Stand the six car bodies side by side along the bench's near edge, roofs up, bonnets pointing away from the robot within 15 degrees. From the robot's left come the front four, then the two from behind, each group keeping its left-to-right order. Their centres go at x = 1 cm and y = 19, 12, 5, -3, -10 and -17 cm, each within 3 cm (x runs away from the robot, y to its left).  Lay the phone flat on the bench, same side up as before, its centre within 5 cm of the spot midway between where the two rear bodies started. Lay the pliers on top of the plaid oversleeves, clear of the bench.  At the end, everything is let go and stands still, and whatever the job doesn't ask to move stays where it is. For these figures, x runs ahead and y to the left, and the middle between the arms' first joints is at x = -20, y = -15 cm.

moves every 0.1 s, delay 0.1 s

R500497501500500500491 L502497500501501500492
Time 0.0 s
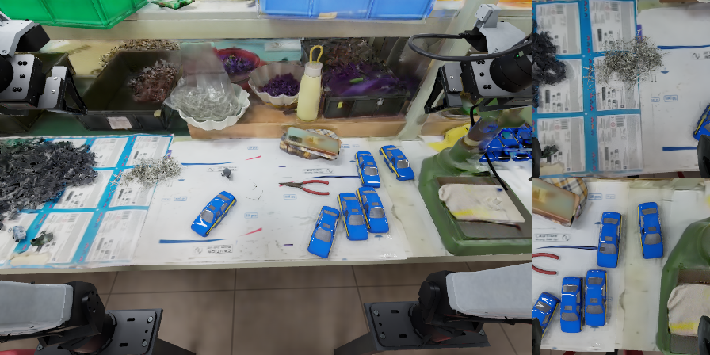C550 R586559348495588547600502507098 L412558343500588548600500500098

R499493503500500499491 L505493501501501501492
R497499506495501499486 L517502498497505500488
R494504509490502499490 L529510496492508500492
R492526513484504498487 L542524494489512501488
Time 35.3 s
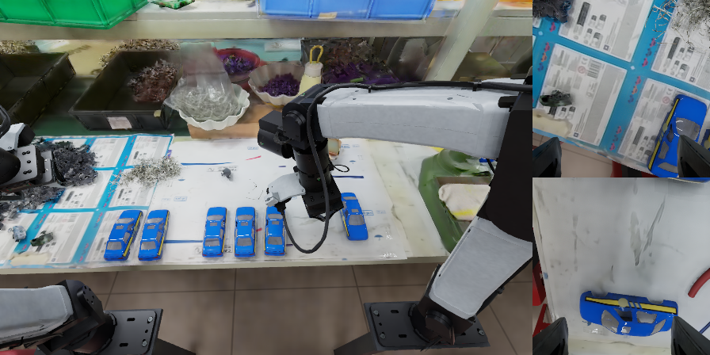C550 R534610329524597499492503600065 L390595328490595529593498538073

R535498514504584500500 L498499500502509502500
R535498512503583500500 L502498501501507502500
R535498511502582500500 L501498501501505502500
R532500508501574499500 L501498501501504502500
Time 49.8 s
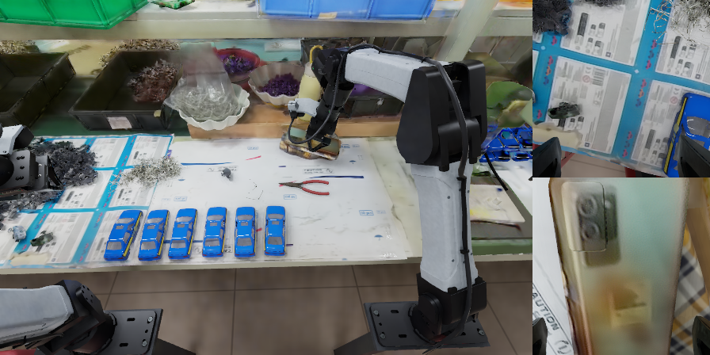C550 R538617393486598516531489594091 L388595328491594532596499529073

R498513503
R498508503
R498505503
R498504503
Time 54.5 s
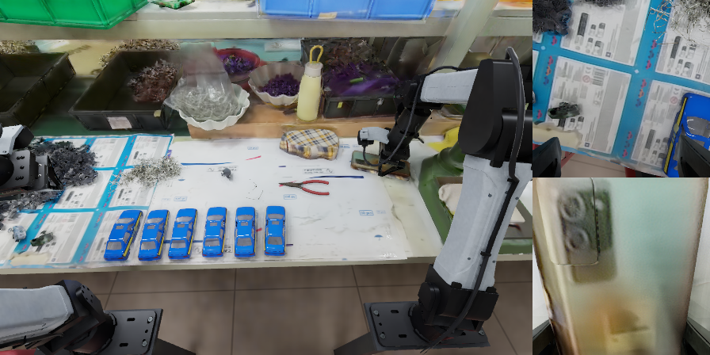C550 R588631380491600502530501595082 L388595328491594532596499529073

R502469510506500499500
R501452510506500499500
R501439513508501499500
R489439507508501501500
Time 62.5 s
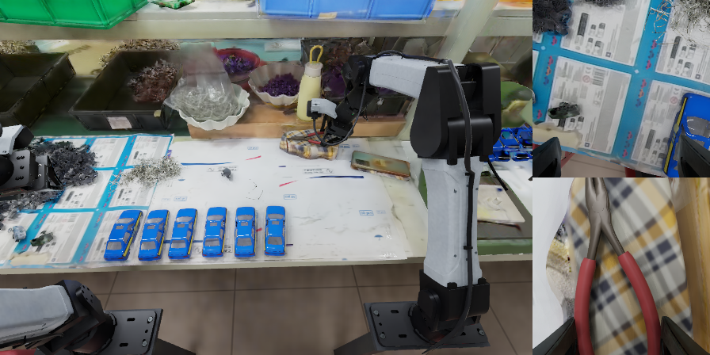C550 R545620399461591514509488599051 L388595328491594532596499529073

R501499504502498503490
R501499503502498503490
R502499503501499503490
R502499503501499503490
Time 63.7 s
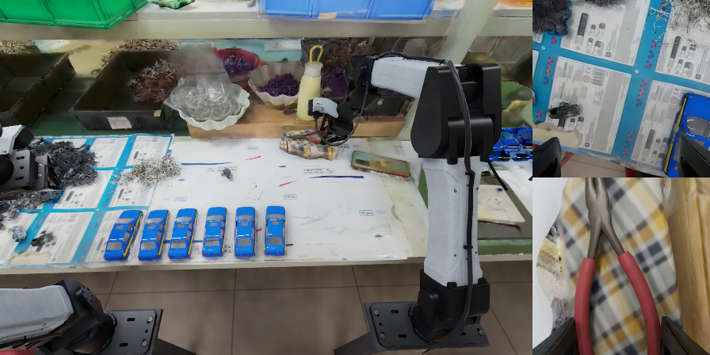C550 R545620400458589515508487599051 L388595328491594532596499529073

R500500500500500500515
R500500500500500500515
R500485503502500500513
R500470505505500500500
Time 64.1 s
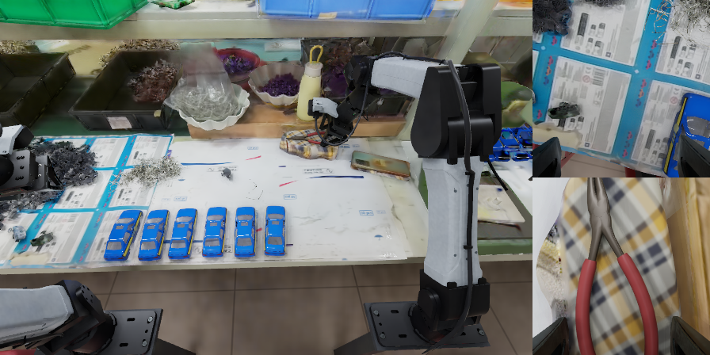C550 R545620400458589515508487599065 L388595328491594532596499529073

R501455503505500500500
R501443502506500500500
R505445487506500500500
R509452472506500500500
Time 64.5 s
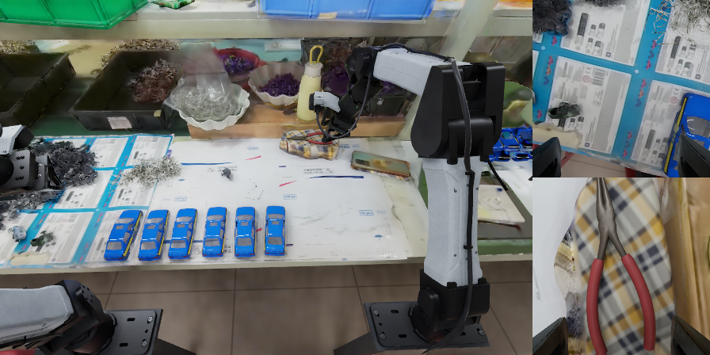C550 R545614398458590514508489599065 L388595328491594532596499529073

R512463458504500500510
R512474455504500500510
R510487464503500499505
R508495471501500499500
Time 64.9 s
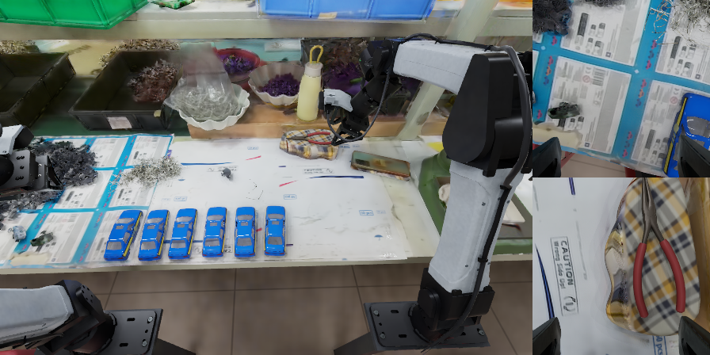C550 R549607386457589515508488599074 L388595328491594532596499529073

R505495484
R503491492
R501486498504500499500
R501484499504500500500
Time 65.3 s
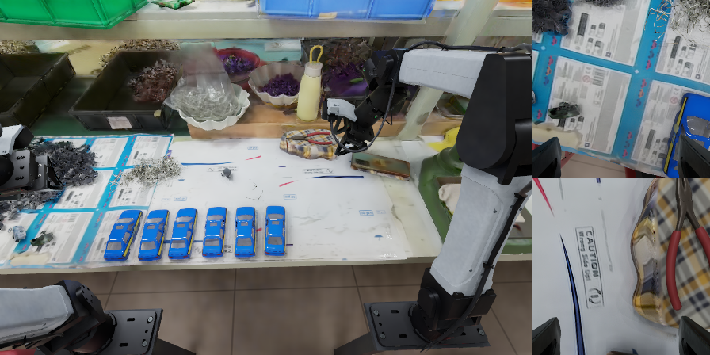C550 R550609380458590512508490599074 L388595328491594532596499529073

R501484499504500500500
R501484499504500500500
R501487499504500499500
R501493499
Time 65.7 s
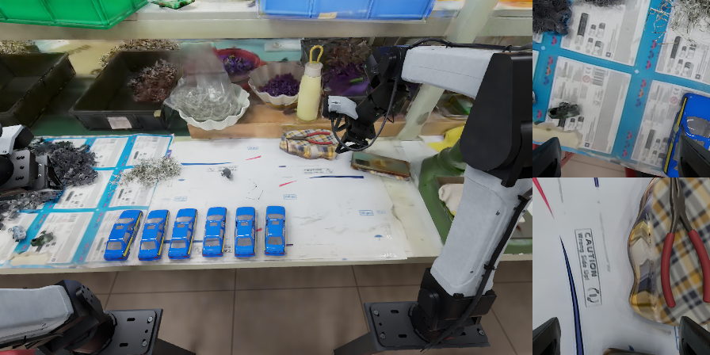C550 R550606381457589515508487599074 L388595328491594532596499529073

hold
R501503499
R501503500
R501502500
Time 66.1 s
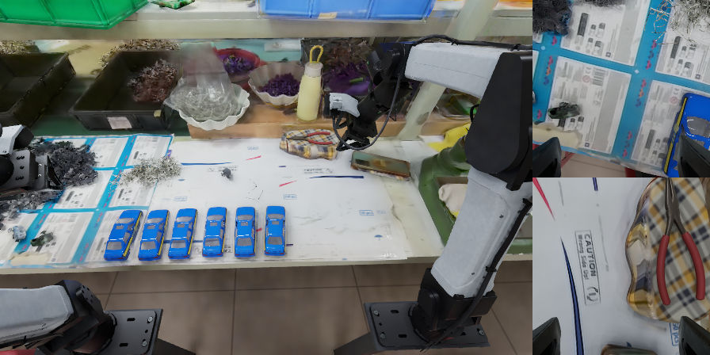C550 R550605380458589516508486599074 L388595328491594532596499529073

hold
hold
hold
hold
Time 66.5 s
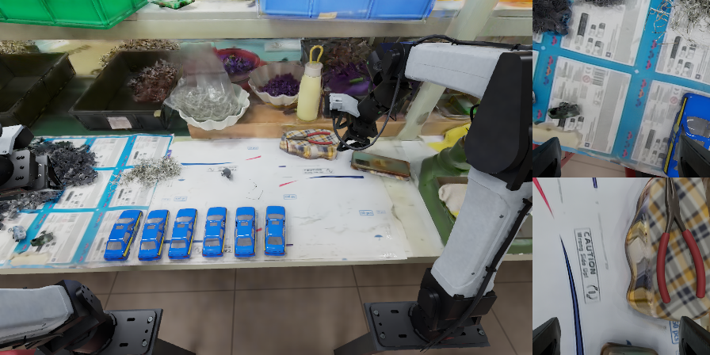C550 R551605380458590516508486599074 L388595328491594532596499529073

hold
hold
hold
hold
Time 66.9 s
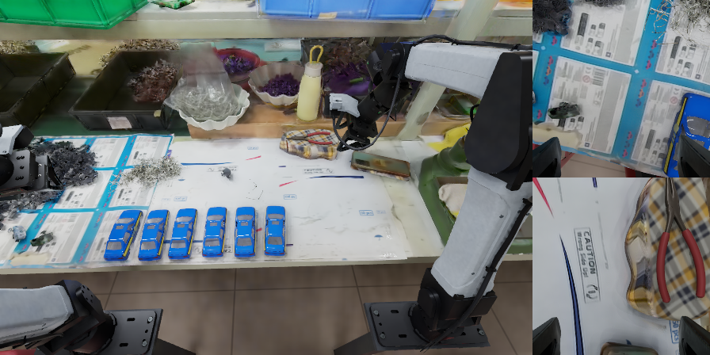C550 R551605380459590516508486599074 L388595328491594532596499529073

hold
hold
hold
hold
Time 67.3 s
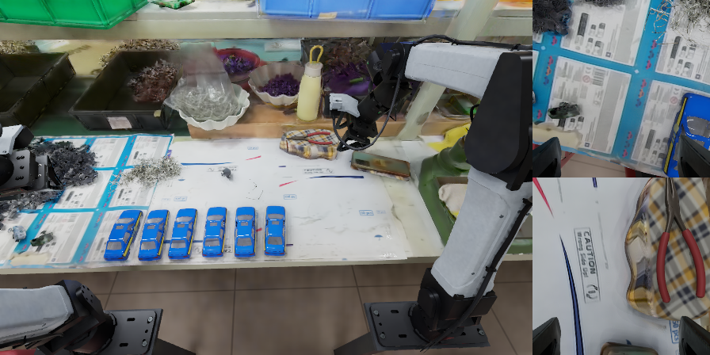C550 R551605380459590516508486599074 L388595328491594532596499529073

hold
hold
hold
hold
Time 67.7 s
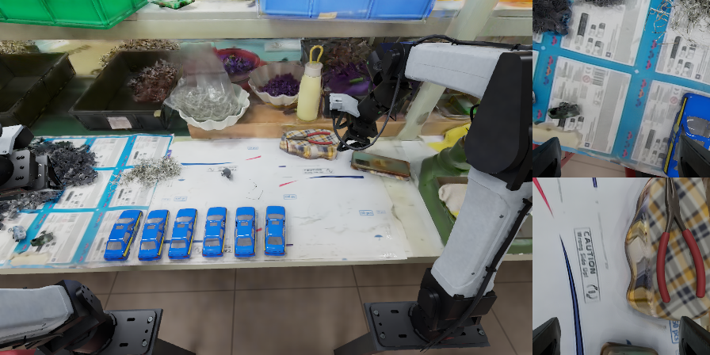C550 R551605380459590516508486599074 L388595328491594532596499529073

done
